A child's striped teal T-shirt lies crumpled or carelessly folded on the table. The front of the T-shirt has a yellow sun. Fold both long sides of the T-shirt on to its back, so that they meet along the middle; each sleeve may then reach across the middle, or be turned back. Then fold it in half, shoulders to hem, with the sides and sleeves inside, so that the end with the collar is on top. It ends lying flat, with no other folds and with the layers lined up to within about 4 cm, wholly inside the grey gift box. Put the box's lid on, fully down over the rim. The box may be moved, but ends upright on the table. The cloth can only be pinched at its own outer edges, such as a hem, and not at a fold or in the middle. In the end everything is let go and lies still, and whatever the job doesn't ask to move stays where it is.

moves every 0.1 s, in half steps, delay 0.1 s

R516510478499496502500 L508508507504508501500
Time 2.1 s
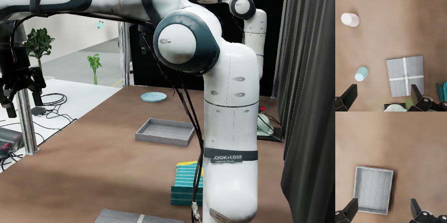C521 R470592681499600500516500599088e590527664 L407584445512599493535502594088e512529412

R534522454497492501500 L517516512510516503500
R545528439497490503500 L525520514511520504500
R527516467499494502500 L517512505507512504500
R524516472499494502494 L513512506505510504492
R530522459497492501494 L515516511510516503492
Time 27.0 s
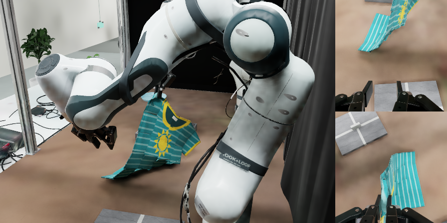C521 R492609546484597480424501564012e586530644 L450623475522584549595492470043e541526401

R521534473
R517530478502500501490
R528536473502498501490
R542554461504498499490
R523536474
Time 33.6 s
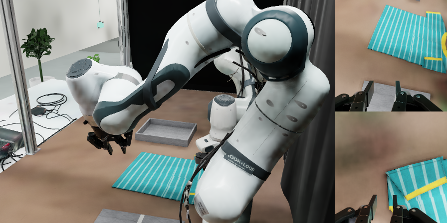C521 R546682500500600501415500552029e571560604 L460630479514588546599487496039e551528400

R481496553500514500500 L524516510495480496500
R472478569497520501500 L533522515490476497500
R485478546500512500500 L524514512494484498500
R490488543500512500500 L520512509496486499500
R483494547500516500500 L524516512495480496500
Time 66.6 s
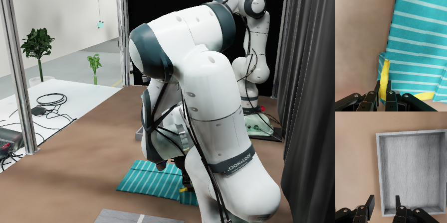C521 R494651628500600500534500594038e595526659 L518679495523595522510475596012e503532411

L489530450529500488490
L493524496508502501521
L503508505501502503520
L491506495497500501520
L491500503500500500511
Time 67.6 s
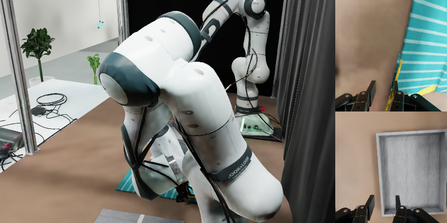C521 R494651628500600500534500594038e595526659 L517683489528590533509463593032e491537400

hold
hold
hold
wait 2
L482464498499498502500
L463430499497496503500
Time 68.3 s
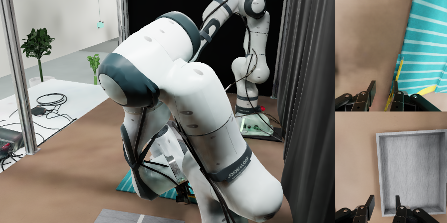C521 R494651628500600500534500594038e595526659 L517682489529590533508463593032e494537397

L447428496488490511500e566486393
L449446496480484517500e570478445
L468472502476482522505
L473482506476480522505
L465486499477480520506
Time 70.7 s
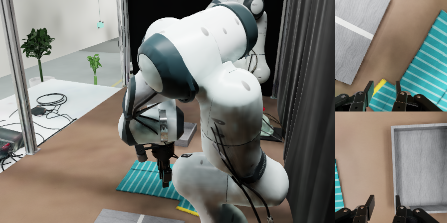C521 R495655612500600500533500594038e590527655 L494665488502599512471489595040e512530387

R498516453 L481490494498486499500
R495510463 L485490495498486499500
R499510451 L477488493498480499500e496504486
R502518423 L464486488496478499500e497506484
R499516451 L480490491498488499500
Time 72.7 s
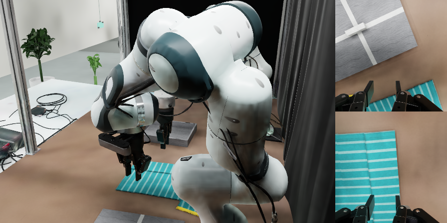C521 R496669558500600500530500595038e568541632 L468655482499600505418497557040e515530386

R501518452 L481490494496488499500
R496512461 L484492497498486499500
R499508451 L477492493499478497500
R505518424 L463486490498476499500
R501516452 L480492491496488499500
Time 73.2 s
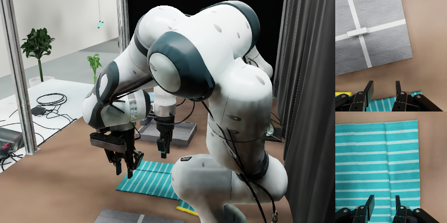C521 R497672544500600500530500596038e564547626 L462653480499600503410498543040e515530387

R494512460500498500500 L483494495496488499500
R497510451 L475492492497480497500
R505520424 L463486490498476499500
R503516453 L479492493498486499500
R496510459 L499500497
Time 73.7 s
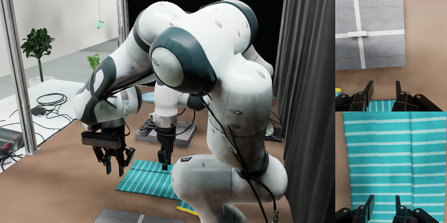C521 R498677529500600500528500596038e561556616 L455650479499600500404499527040e515529390

R495508450 L503502499
R504518430
R503518453
R495508469500498500500
R494502473
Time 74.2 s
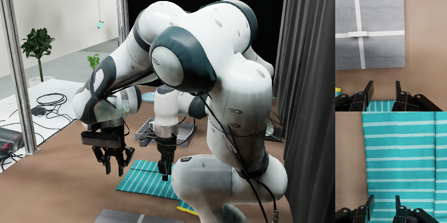C521 R497680518500600500528500596038e559565609 L455650479500600500404500527040e515529391

R503508465
R503512472
R498506479
R499502483
R501504484
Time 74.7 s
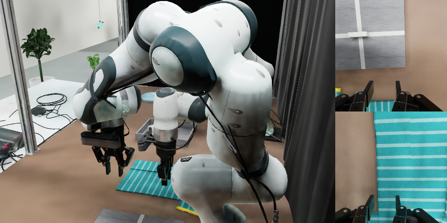C521 R497681511500600500528500596038e558569606 L455650479500600500404500527040e515529391

R500506485
R498506487
R499504485
R501502490
R501502496
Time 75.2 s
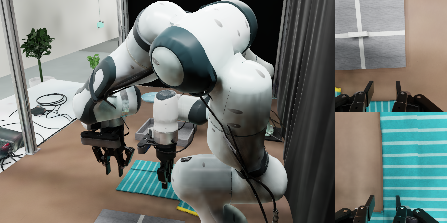C521 R497682508500600500528500596038e558572604 L455650479500600500404500527040e515529391

hold
hold
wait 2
R501520498
R501536496
R499542496
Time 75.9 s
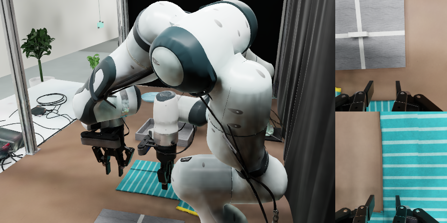C521 R498686508501600500528500596038e558574604 L455650479500600500404500527040e515529391

R497528495
R497516497
R497514497
R498518499
R498516499
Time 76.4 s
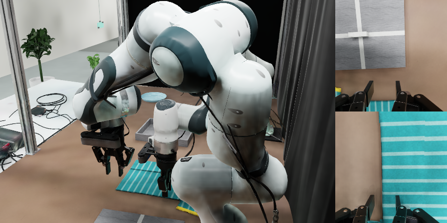C521 R498692508501600500528500596038e557578602 L455650479500600500404500527040e515529391

R499514497
R499514497
R497512497
R496506499502502501461
R496502499502502501461
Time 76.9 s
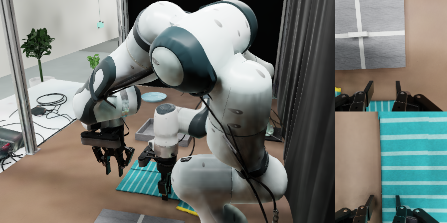C521 R498695508501600500528500596037e557580602 L455650479500600500404500527040e515529391

R498500499500500500465
R498502499499500502474
R499502502500500500484
R501502503500500500488
R501502503500500500488
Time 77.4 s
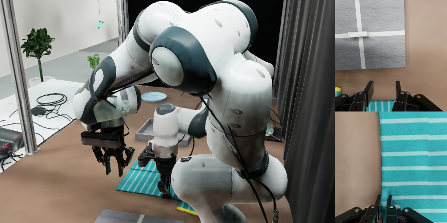C521 R497695507500600500528499596012e557580601 L455650479500600500404500527040e515529391

R502502501500500500488
R502500501
R500500500
R502500501
R500500500
R500500500
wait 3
R503472505495500503490
R503442509489500503490
R504424514486500504490
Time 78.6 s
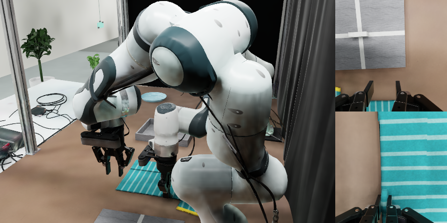C521 R498690508499600497529503596012e558575604 L455650479500600500404500527040e515529391

R507428523487500502490
R509440526486500504490
R510444526484498503490
R513444538482498505490
R517452545479500506490
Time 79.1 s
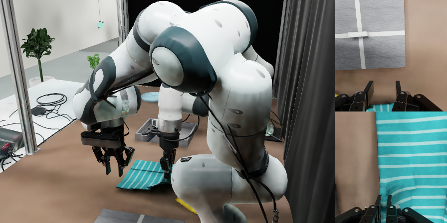C521 R499673515496599485528516595012e562556615 L455650479500600500404500527040e515529391

R516460547479500506490
R519478552477498507490
R519496559472498508490
R518506556474500509490
R516518547474498509490
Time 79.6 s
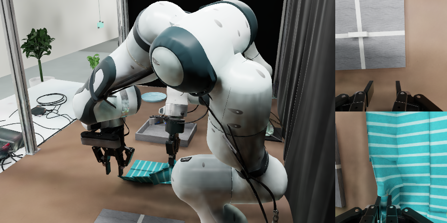C521 R503670530489593465527537589012e564545630 L455650479500600500404500527040e515529391

R516528536470498509490
R510532535475500507490
R507540532477500507490
R509540518477498507490
R509552524474498509490
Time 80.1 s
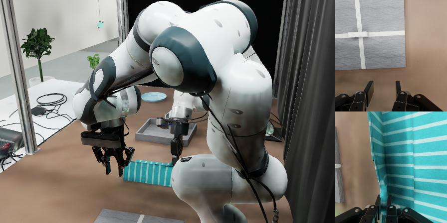C521 R507679538484583446524556579012e553549641 L455650479500600500404500527040e515529391

R507560530477498507490
R502528507486498504520
R505512504497498501520
R500492494502500501519
R496488492500500500511
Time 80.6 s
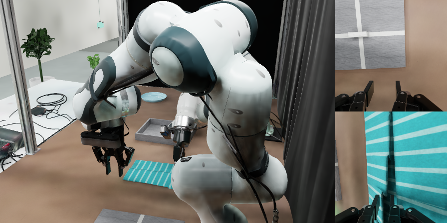C521 R508688543482577438522564574025e539562650 L455650479500600500404500527040e515529391

R497496497
R494496498
R499494496
R501496496
hold
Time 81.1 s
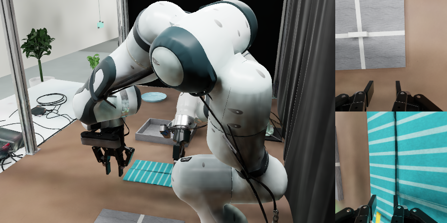C521 R508687542483577438522564574032e540561650 L455650479500600500404500527040e515529391

hold
hold
hold
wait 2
R502474513
R506448527502500501500
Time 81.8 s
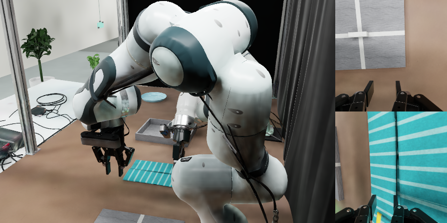C521 R507686542482577438522564573032e541559651 L455650479500600500404500527040e515529391

R511430539
R510456526
R505476535509500497500
R501484555516502495500
R502472574521502494500
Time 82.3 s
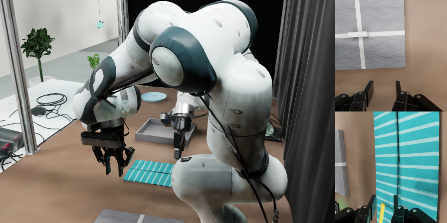C521 R508675552483581443523559578032e551548657 L455650479500600500404500527040e515529391

R506478546512500495500
R502490545513500494500
R499490556516500495500
R498482577523500495500
R504486547516502497500
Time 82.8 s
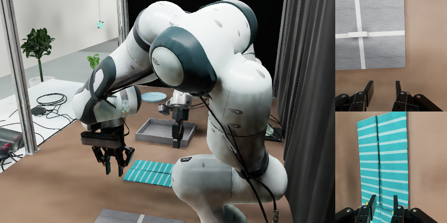C521 R508670568487589457525545586032e565537660 L455650479500600500404500527040e515529391

R505490544514502494500
R501488555516502495500
R496484578523500495500
R500490546514500496500
R503490543512500495500 L502510526
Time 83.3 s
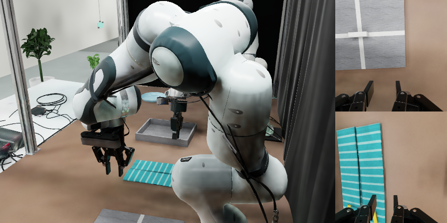C521 R508668582491595470527531591032e579530659 L455650479500600500404500527040e515529393

R499488548514500496500 L503520551
R498492552516502497500 L501518542
R502490547514502496500 L497516541
R502492534509500497500 L497506522
R498492552510500495500 L498516539
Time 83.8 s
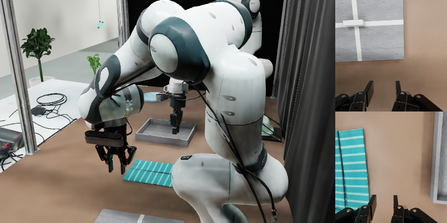C521 R508665594495598482528519594032e585528661 L456654488500600500404500527040e516528405

R501494557512500495500 L501522557
R500494573518502495500 L499526569
R498492546509502499500 L499518544
R501498544507500498500 L498514539
R502502553509500497500 L499514548
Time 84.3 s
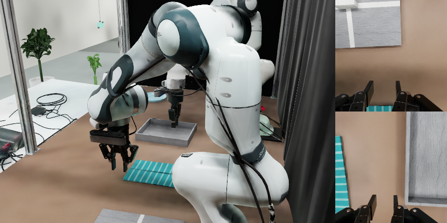C521 R507664607498600491529509595032e586529670 L456658500500600500404500527040e519529423

R501502576512502495500 L500526565
R497498547 L503522549
R501504542504500499500 L501516544
R502512553504500499500 L497514547
R499514575505502497500 L501526563e526536582
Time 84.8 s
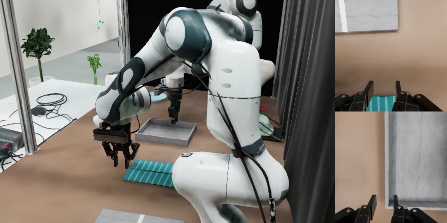C521 R507666623500600499529501596032e588529676 L456663512500600501404499527040e524533437

R500508546 L504524547e525530567
R502510540 L502516545
R501516551 L498514546
R499522575501500498500 L499524563
R498512546 L504526547
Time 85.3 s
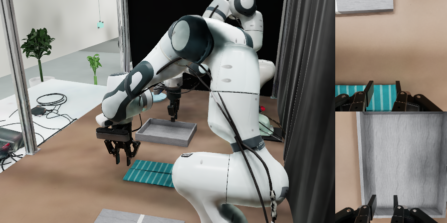C521 R507669639502600499530500595032e590530681 L456668526499600500404499527040e527540450

R499512537500500500505 L503520543
R499516550500500500505 L501516549
R500524573 L502526566
R500516546 L504526547
R500514538 L501520542
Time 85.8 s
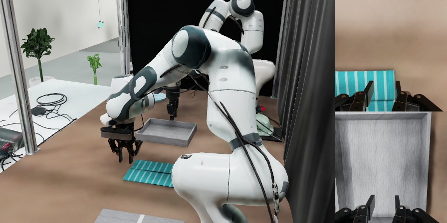C521 R507673652503600499530500595037e590531685 L457674539499600500404499527040e528549461

R499516550 L501514549
R497522568501500498500 L503524562e504550545
R496514545 L504526545e508544540
R495510530 L504518535501502498495
R497510530 L503508530501502498495
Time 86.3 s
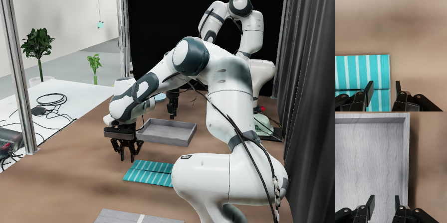C521 R507676663504600499530500595037e590532687 L457678549499600500404499527039e528557469

R499512535 L502512532
R498510527 L504518528
R497508516 L503514522
R498506514 L503508518
R499504516 L503508516
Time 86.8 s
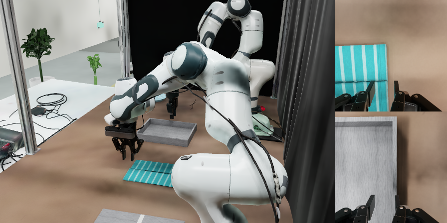C521 R507678670504600499530500595037e589532688 L457679555499600500404499528035e527561472

R499504516500502500500 L503512516
R498506514 L503512516
R498506512 L503510516
R498504506 L503506509
L503506505
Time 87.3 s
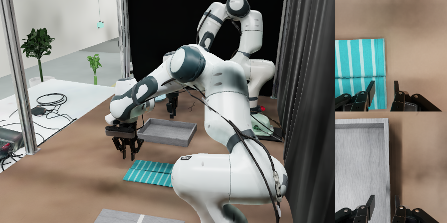C521 R507679673504600499531500595037e589532688 L457681558499600500404499528035e526563474

L504506501
L506506502
L505506504
L503504503
L501504503
hold
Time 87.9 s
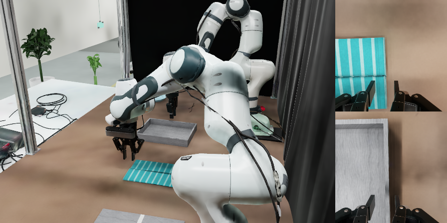C521 R506679674504600499530500595037e588533688 L457681558499600500404499528035e526564474

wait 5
R500520500 L504520499
R502534501 L507536498
R502540501 L506542500
R501528503 L504528501500498500500
R500524500 L502516501
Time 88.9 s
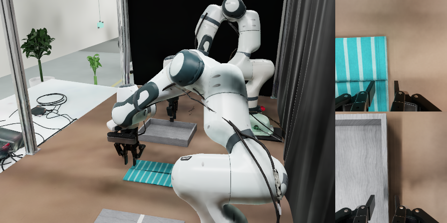C521 R507685674504600499531499595037e584534689 L459688558500600500404500528035e526567476

R499520497 L500514500
R499518497 L500518500
R501516498 L499516502
R500516500 L499514502
R501516498 L499514502
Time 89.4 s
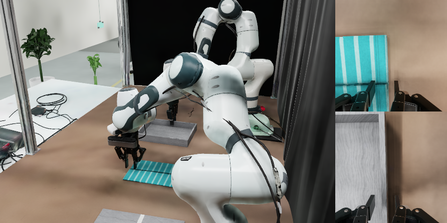C521 R507690674504600499531500595037e580536692 L459692558500600499404501527035e526569477

R499514497 L499512502
R499508497498500499463 L500508500502500501465
R499502497498500499463 L501508498502500501465
R501500498498500499467 L501508498499500502469e510506503
R503500499499500497476 L502508494499500502478e509506505
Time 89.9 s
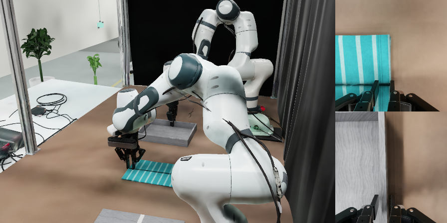C521 R506692674504600499531500595019e579538694 L459693559500600500404500527017e526570477

R503502499499500497486 L504510495498500499488
R503500499498500499490 L504510495500500500489
R501500498500500500490 L501508496500500500489
R501500498500500500490 L501508496
L501508496
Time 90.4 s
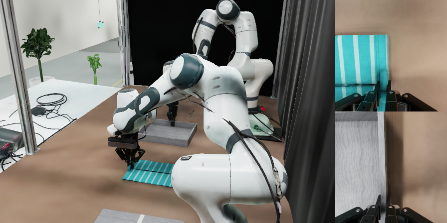C521 R507692674504600499531500595009e579538694 L459693559500600500404500527012e527570477

L501508496
L501508496
L501508496
L501508496
L501508496
L501508496
L501508496
L501508496
L501508496
L501508496
L501508496
L501508496
L501508496
L501508496
L501508496
L501508496
L513480494
L524452491
L531428489
L521446488
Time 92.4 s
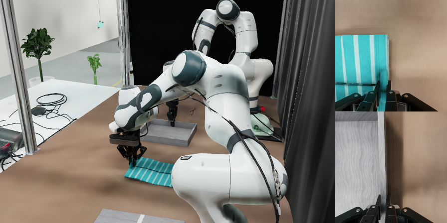C521 R507692674504600499531500595009e578538694 L463685558500600501404500527012e529565475

L519458487
L525456489
L537432489
L525448487e528470478
L524460485e527476481
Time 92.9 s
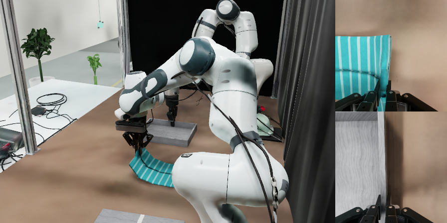C521 R507692674504600499531500595009e578538694 L469671556500600501404500527012e534556468

L533460488
L546440487
L528454484
L526462483
L536462484
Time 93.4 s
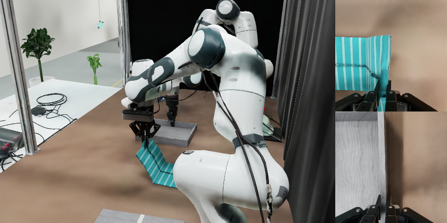C521 R507692674504600499531500595009e578538694 L476661554500600501404500527012e539548461

L554444484
L535458484
L526466483
L536462484
L554446482e517470453
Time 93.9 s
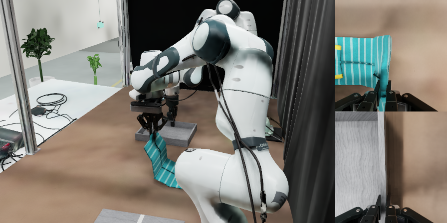C521 R507692674504600499531500595009e579538693 L486651552500600501404500527012e541542454

L535460484e513478466
R501474490 L542458480
R500448479 L566442477497502501490
R500454454 L580430473
R502482434501502498490 L559446475
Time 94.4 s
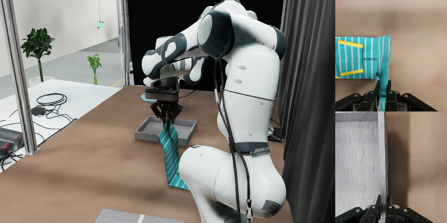C521 R506686671504600499531499595010e581535689 L501637549500600500404500528012e543535442

R500500422 L545466479499502502490
R496500453 L536478486
R496498453498502499490 L538472485500502500490
R496498440 L544470480
R495498418498502499490 L564460478500504500490e448484452
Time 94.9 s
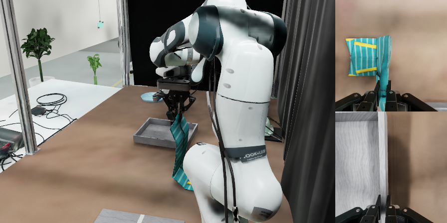C521 R506685655505600499532500595010e579533682 L514626545500600500405500530012e536530430

R495498444 L539476483e461492471
R496500453500504500490 L532478485500502500490
R497500444 L547476484500504500490
R497498419 L565462481500506500490
R497498444 L538474485e464500482
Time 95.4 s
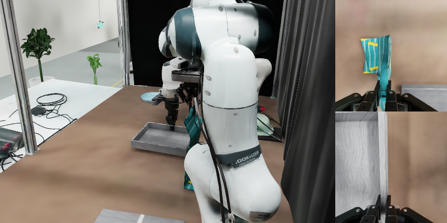C521 R506685638504600499534499594010e575534678 L527617541500600501406500534012e527528423

R496500455498504499490 L534478486e485498487
R493502443 L547472484500504500490
R495500418 L563462480
R497498444 L542476486
R494500454 L515492492
